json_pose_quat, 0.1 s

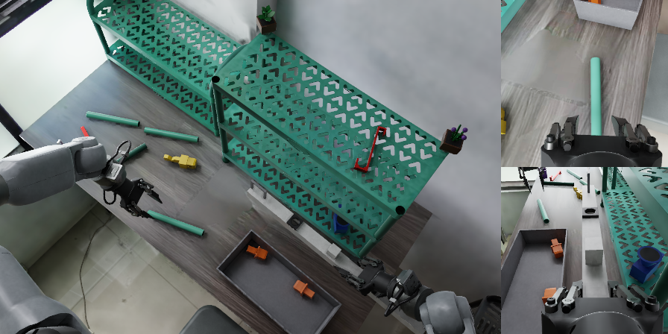R 527 -45 139, 4 76 -64, 100 -6 -1, 34. L 350 460 73, 18 -46 -87, -96 -29 -5, 51. Camera 155 -40 1320, 34 27 -90, 62 -79 0
{"right": {"position": [0.527, -0.045, 0.139], "rotation": [0.291, -0.661, -0.620, -0.306], "gripper": 0.034}, "left": {"position": [0.350, 0.460, 0.073], "rotation": [0.135, 0.772, -0.581, 0.219], "gripper": 0.051}}

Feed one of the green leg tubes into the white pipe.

{"right": {"gripper": 0.000}, "left": {"position": [0.346, 0.468, 0.069], "rotation": [0.142, 0.774, -0.579, 0.216], "gripper": 0.052}}
